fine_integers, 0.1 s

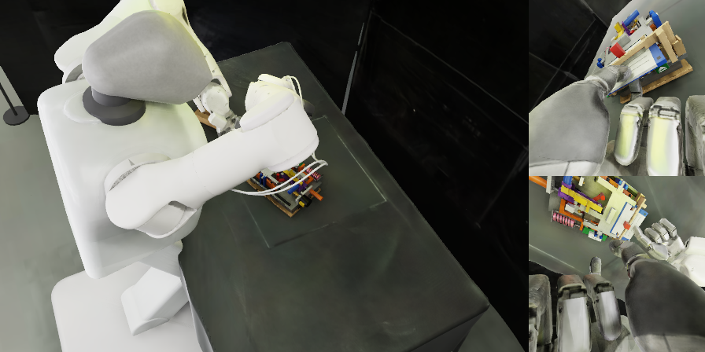R 427 5 212, -7 -8 -99, -100 -5 8, 24, tips -48 -79 197, -45 -110 197, -27 -77 97, -8 -80 92, 11 -86 81. L 383 87 69, 15 -99 -8, -10 6 -99, 4, tips -42 86 190, -44 98 189, -27 78 99, -5 79 94, 13 85 84. Camera -59 -776 1223, 29 53 -80, 89 -46 1
42727,494,21171,22013,-20859,36,2417,-4837,-7903,19742,-4485,-10984,19673,-2718,-7691,9669,-757,-7953,9159,1130,-8642,8141,38270,8669,6895,-2694,22574,-21013,402,-4163,8649,18985,-4363,9828,18880,-2656,7784,9850,-538,7936,9374,1254,8542,8417

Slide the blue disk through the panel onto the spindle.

42722,504,21168,22032,-20848,33,2724,-4801,-7981,19711,-4479,-10970,19668,-2720,-7693,9667,-752,-7947,9166,1129,-8644,8139,38305,8508,6895,-2666,22565,-21016,0,-4176,8625,18999,-4365,9836,18885,-2657,7786,9849,-539,7937,9372,1254,8543,8416
